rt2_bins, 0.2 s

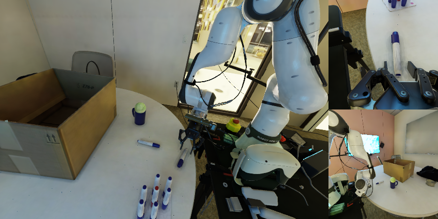R 319 35 18, 21 67 -71, 95 -30 0, 52. Camera 445 532 553, 4 -85 -53, -98 -13 14

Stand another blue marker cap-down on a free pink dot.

0 128 128 127 128 128 128 103
